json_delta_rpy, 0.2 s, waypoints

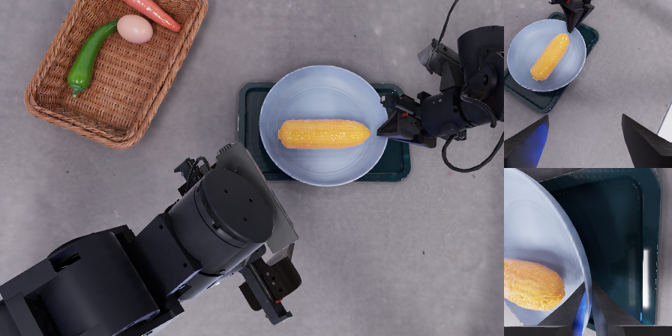R 395 -198 31, 5 56 -83, -12 -82 -56, 5. L 223 -12 228, 35 -49 -80, -85 -52 -5, 64. Camera 135 8 752, 27 0 -96, 0 -100 1

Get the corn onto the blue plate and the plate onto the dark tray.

{"right": {"position": {"x": -1.7, "y": -1.1, "z": -2.9}, "rotation": {"roll": -0.1, "pitch": 0.2, "yaw": -0.1}, "grip": 0.00}, "left": {"position": {"x": -0.1, "y": 0.0, "z": 3.9}, "rotation": {"roll": -0.5, "pitch": -0.5, "yaw": 0.4}, "grip": 0.73}}
